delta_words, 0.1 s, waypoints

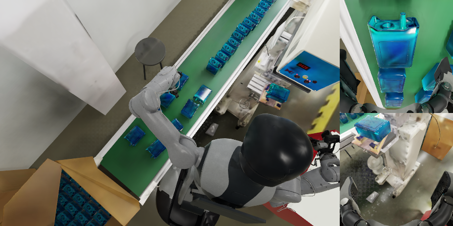R 835 1050 154, -6 28 96, 100 -1 7, 121. L -1 1190 447, 0 100 0, 80 0 -59, 120. Camera 1290, 0 97 24, 100 0 0

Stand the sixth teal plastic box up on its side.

L right 0 tipaway 0 open 1
